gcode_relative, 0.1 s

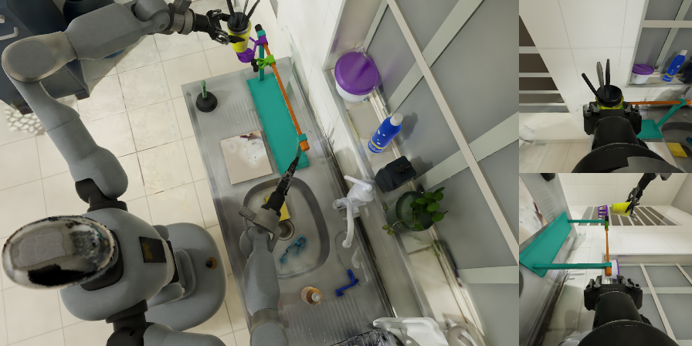R 568 160 313, 69 72 1, -1 -1 100, 44. L 517 613 433, 85 -3 -53, -2 -100 2, 76. Camera 347 -166 1444, 8 28 -96, 96 -29 0

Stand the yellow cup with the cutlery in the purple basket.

T1 G91 G1 X0.0 Y0.0 Z0.0 A0.0 B0.0 C0.0 S45.4
T2 G91 G1 X1.6 Y3.7 Z-4.0 A0.3 B0.3 C0.5 S34.7
